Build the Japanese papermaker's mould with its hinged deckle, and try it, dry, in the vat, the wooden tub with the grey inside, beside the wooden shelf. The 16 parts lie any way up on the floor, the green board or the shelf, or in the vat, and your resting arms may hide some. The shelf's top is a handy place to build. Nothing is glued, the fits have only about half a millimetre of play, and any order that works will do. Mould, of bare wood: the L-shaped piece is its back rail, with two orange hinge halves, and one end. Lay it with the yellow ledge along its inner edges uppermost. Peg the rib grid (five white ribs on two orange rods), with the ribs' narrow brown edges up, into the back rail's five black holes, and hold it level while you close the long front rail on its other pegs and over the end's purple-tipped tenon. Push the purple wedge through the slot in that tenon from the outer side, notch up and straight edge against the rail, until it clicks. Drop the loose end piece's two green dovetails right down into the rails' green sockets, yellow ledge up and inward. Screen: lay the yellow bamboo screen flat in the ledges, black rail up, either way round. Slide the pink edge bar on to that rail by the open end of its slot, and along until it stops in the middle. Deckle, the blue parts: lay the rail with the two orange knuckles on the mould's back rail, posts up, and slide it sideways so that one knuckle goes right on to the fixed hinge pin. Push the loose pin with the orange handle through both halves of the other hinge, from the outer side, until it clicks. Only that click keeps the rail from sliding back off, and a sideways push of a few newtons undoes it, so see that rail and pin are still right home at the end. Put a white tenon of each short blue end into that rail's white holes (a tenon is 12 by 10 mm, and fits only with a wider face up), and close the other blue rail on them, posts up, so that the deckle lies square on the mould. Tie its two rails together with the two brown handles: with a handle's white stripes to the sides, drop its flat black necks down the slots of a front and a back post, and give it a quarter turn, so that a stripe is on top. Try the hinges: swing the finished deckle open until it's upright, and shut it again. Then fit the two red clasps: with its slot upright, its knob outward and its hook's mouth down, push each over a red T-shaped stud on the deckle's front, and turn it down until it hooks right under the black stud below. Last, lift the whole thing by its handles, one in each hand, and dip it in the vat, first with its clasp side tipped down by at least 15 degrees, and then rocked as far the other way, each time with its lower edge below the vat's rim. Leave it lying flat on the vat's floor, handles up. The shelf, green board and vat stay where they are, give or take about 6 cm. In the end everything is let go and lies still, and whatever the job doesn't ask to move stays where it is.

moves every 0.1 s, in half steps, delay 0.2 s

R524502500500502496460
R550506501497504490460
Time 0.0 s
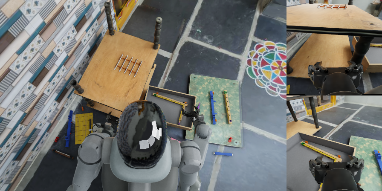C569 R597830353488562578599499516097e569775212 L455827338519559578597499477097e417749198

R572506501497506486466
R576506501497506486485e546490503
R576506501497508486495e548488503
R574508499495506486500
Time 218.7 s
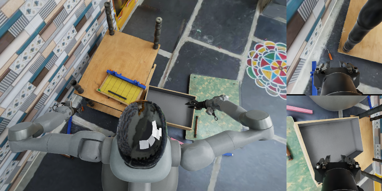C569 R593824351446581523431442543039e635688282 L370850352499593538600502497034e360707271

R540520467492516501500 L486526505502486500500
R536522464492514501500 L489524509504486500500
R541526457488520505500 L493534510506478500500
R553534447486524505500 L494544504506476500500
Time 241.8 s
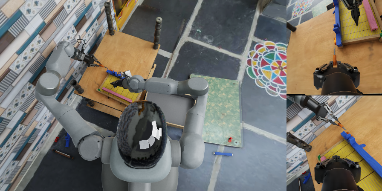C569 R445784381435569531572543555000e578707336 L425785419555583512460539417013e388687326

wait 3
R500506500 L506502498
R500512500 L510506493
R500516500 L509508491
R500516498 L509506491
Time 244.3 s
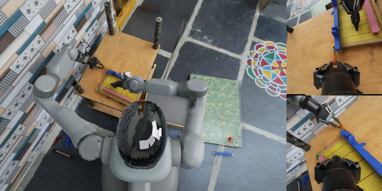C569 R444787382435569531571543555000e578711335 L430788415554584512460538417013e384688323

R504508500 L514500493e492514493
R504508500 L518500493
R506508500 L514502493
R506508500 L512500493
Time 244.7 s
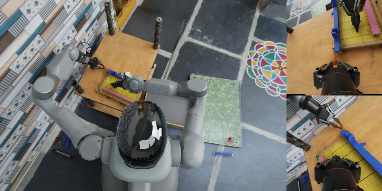C569 R444787382435569531571543555000e578711335 L431788415553584513460538417013e383689322

R504508500 L514500493
R504508500 L512500493
R506508500 L510500493
R506508500 L510500495e494512494
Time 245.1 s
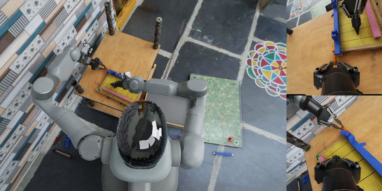C569 R444787382435569531571543555000e578711335 L434788413554584512460538417013e382689321

R504508500 L510500495e494514494
R504508500 L512500493
R506508500 L512502493
R506508500 L514502493
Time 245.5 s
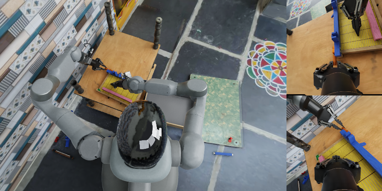C569 R444787382435569531571543555000e578711335 L435788413553584513460538417013e382690320

R504508500 L512500493
R504508500 L510500493
R506508500 L510500493
R506508500 L510500495
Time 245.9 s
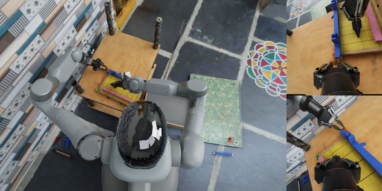C569 R444787382435569531571543555000e578711335 L436788412553584513460538417013e381690320

R504508500 L510500495
R504508500 L510500495
R506508500 L510500495
R506508500 L510500495
R504508500 L510500495
R504508500 L510500495
R510484497 L508500495
R514460497 L506500498
R529448484504496496500 L504502498498502500514
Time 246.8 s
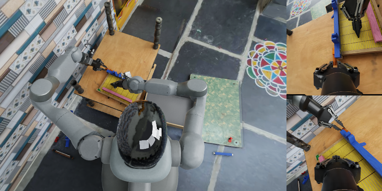C569 R445787381435570531572543555000e580710335 L437788412553584513460538417013e381690320

R544456469506490494500e551480485 L502502498498502500514
R552466461504488494500e557482480 L502502498500502500512
R558472464506490496540 L488488499
R562478464508488494540 L480474497
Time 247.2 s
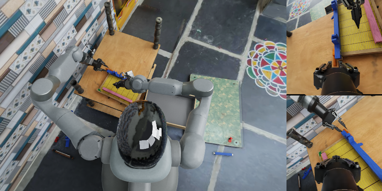C569 R452779376436571529570539560000e587705333 L438788412553584512459538417025e381690320

R566486460505488492534 L476466498
R543490475502494494515 L486478499e487504487
R545494477502494494500 L485480479498498500500e478504475
R558496472503490492500e541456475 L479478459494496498500
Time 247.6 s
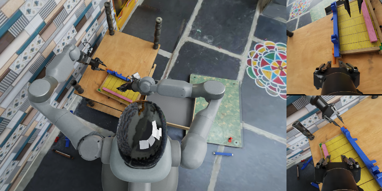C569 R463775370437573527567533566041e597700328 L434783411553584512459538417026e379689317

R570496471505490492500e548448467 L475472453494498498500
R549500481503494492500 L486482471
R549506477501494492500 L493492458496498500519
R560504474501492492500 L492498436492498503519
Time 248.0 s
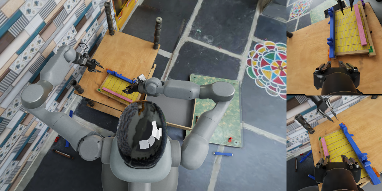C569 R474775365440576525565528571042e604693323 L430778404554584510460535415026e374689310

R572504473501492492500e542456461 L491498424490498501513
R549500483502496494500e522450475 L499498452
R549508481501496492500 L497498450494498500500
R558514472501492490500 L494496436492498501500
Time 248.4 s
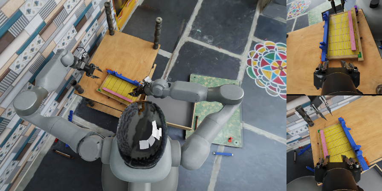C569 R484775361442578523562524574042e610689318 L429778393553584507462531413044e370689303

R570516471501492490500 L493498424492498501500
R547508481500496494500e514458475 L497498452
R545514481500498494500e509452477 L497502452496498500500
R557526476499494490500 L492504438494496500500
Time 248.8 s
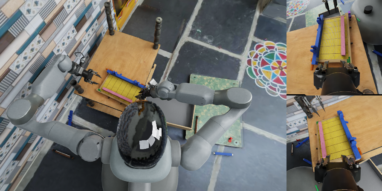C569 R496777356446581521560519578042e616684311 L428777380553585503463526411044e365691292

R566534468497494490500 L489508425492496501500
R545518483500498494500e509470479 L495504452494498500500
R543520481500498494500e501462484 L493510454494498498500
R555530476499494488500 L486516443494494498500
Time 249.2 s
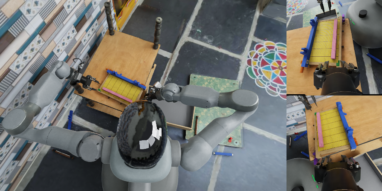C569 R505782352450584520558516580042e619679307 L426778369552585501465523409044e362694283

R562538470497496488500 L482524431492494501500
R541522483498498494500 L491514454
R541524481498498494500e497470490 L491516456496496500500
R553530481499496492500e493462488 L486524445494494500500
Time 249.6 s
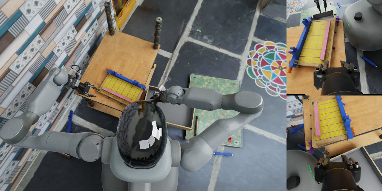C569 R515787348455587518557512582042e620674303 L424781358553585499468519407044e360698274

R564540472497494488500 L484532433492492499500
R541526479497498492500 L491522454494496498500
R539524483497498492500 L489526457494496500500
R551532479497496490500e492474497 L485534449494494500500
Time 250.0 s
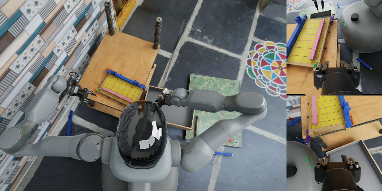C569 R525793345459590516555510583042e620670301 L421786348553585498472515405044e360702264

R561538476497496490500e490470497 L482544437492490501500
R543528483497498492500 L489528461494494500500
R541528481497498492500 L494532464494492500500
R551532481499496492500e494486500 L489544459494490502500
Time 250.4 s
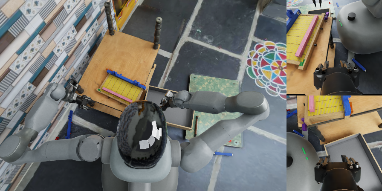C569 R535800341465593514553508584042e620667300 L418793337553584496477511403044e360704255

R561538476497498490500e492484501 L488556445492488503500
R543526483497498492500 L494536464494492502500
R541524483497496492500 L496542470494490502500
R553530483497496492500 L496556472496486504500
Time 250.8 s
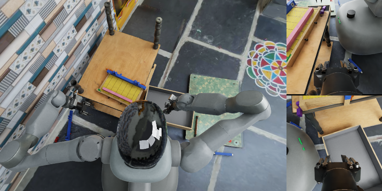C569 R545806337470595512551505586042e620666299 L416801329552585497483506402044e361705249

R563538476497498490500 L493568458492486505500
R541524485498500494500e490490507 L496542472494492502500
R539524481498498494500e489490509 L496544474494490502500
R555530480499494490500 L494558472496484504500
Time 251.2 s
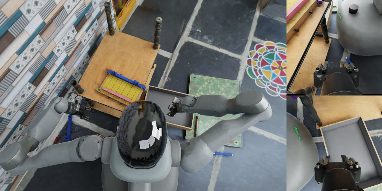C569 R554812333475596510550504587042e620666299 L416811324551586498491503400044e361705247

R564536474497496488500 L493570458492484506500
R541524481497500492500 L494544472494490504500
R541522481498498494500 L496542472496490504500
R553528477497496492500 L492556468496486506500
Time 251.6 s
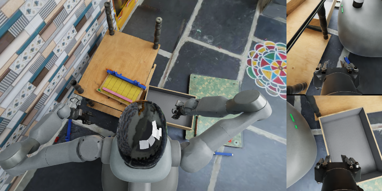C569 R563817330480598508547502588042e619665300 L416821320548587501500501400044e361704247

R564534470495498490500 L495566454492484506500
R543522481498498494500 L494544470496490506500
R543522481498498494500 L492542468496490506500e502508494
R552526475497496492500 L494554462496486506500
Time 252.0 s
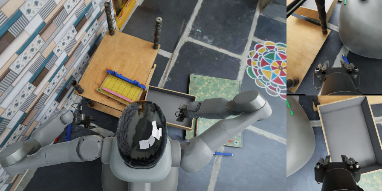C569 R573822326486599507544501590042e619667300 L415832314545589503509499400044e361703248

R564532468497496490500 L495562452494484506500
R543520479498498494500e515514487 L492540468496488506500
R543520479498498494500e519516481 L492538468498488506500
R553524477497498492500 L492550462499486508500
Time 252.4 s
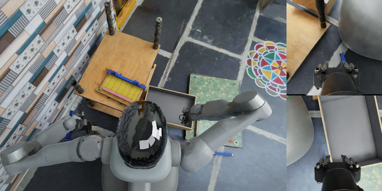C569 R584827321491600504541500591042e621668300 L414842306540591505519497402044e361705248

R564528468497498490500 L493558446495484508500
R543518479498498494500 L492538466496490506500
R543518477498498494500e521518479 L492536464498488506500
R554524474497494492500e524522472 L489546459501484510500
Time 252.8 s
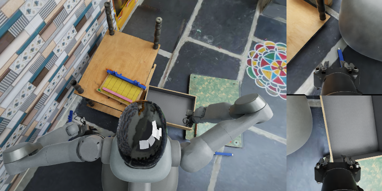C569 R593831317496600503539499592042e623671298 L413851300536593508528497404044e361707248

R560530466497498492500 L490556441497484510500
R541518477 L494536464496490506500
R539520475498498496500 L492526474498492506500
R548528473498496494500e521526477 L490528475501490508500
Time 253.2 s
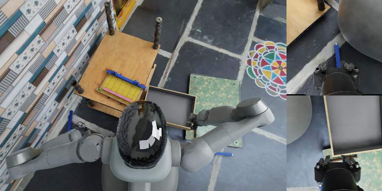C569 R603836312501600502536498593042e626674294 L412859292529595510537498407044e363711242

R562534464497496492500e526532468 L493532460498488506500
R537524476 L494522476498494504500
R536522474498500496500 L494510492
R546528469498496494500 L494502500
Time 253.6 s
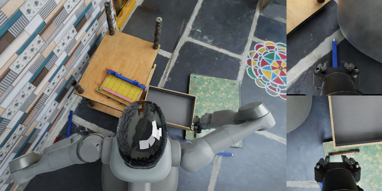C569 R612841307505600501532498595042e629679291 L412864286525596511543499410044e365715238

R558534460498496494500e522532469 L494502496
R538522474e524526460 L496502496
R536522474500500496500 L496502498
R544526471500496494500 L496502498
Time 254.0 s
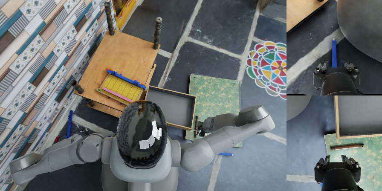C569 R622847300509600499530498595042e632683288 L411865286524596511543499410044e365716237

R555530458498494494500e518528467 L496502498
R538520472e519522459 L496502498
R536518472500500498500 L496502498
R544522469500496496500 L496502498
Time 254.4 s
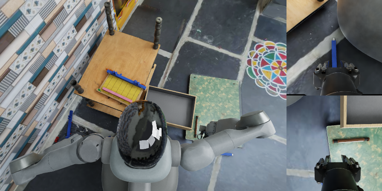C569 R630851295512599499525498597042e634687284 L411865286524596511543500410044e365716237

R557526456498496494500
R538518470e514520461
R540514471498496496500e517518451
R548518465500496496500
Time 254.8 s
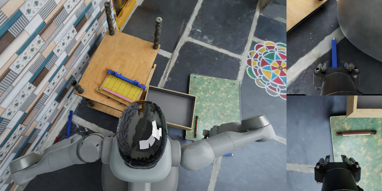C569 R640856288515599498522499598042e636691279 L411865286524596511543500410044e365716237

R557522456500496494500
R538514470
R538512472500496496500e510514463
R548514467500494496500e509516457
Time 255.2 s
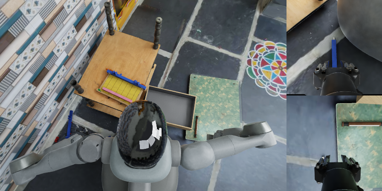C569 R649859281518598498519499598042e638695272 L411865286524596511543500410044e365716237

R559516452498498494500
R540510471
R538506474500496496500e504508474
R542508469500494498500e506510470
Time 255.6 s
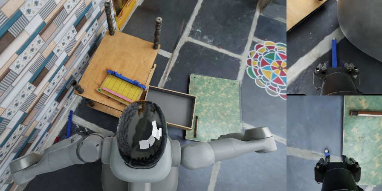C569 R657862274521598497515499599042e639697268 L411865286524596511543500410044e365716237

R545508459498498496500
R540504473500496496500
R523502486
R519502487
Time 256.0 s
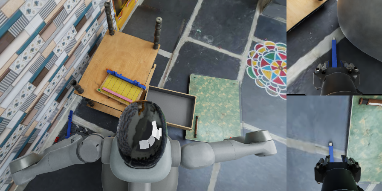C569 R665863268524597497511500599042e640699265 L411865286524596511543500410044e365716237

R517502485500498498500
R519502487
R513502489e501504486
R511500491500498498500e501502486
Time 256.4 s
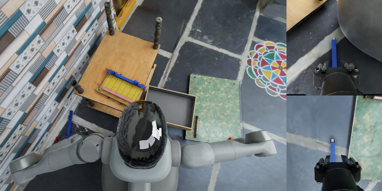C569 R669864265525597498510500600042e640700264 L411865286524596511543500410044e365716237

R511500491
R511502491
R511502491
R506500496
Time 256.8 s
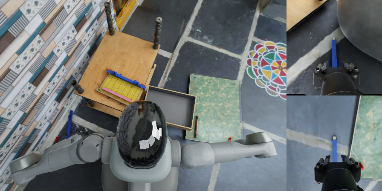C569 R672864263526597498508500600042e640701263 L411865286524596511543500410044e365716237

hold
hold
hold
R506518504 L502518502
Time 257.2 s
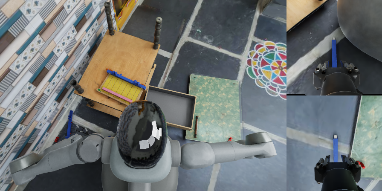C569 R673864262526597498508500600042e640703264 L411865286524596511543500410044e366717237

R512536503500498500500 L506536502
R515546509 L506544502
R511546513 L506542504
R509540511 L504538504
R507532510 L504530504
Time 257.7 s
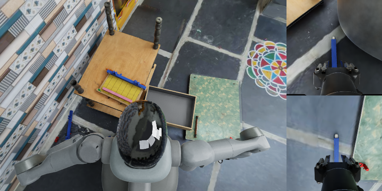C569 R675871261526597498509500600042e638708270 L412872286524596511543500410044e367723236

R503518510 L502516502
R502516506 L502512502
R502518504 L502514502
R502518504 L504516502
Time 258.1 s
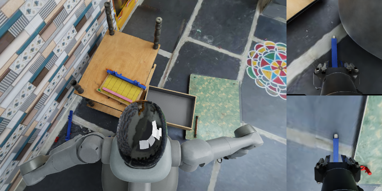C569 R677876262526597498508500600042e636716274 L413877287524596511543500410044e370729235

R502516506 L502514502
R502514504 L502512502
R500514504 L502512502
R500514506 L502512502
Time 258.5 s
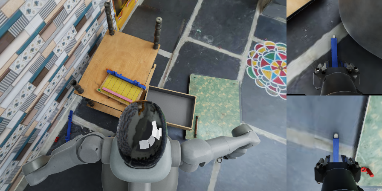C569 R677879262526596498508500600042e635719275 L414880287524596511543500410044e371731235

R498510506500500500460 L502508500500498500460
R498506504500500500460 L500502500500498500460
R498504502500500500470e501500492 L498500502502500500468
R498502500500500500481e501500492 L498500502502500500479
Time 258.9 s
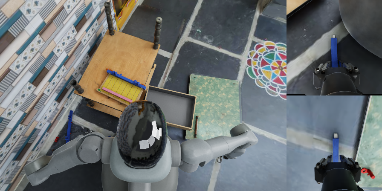C569 R678881262526596498508500600020e635721276 L414882287524596511544499410022e372733235

R498502500500500500481 L498500500500500500479
R498502500500500500481 L498500500500500500479
hold
hold
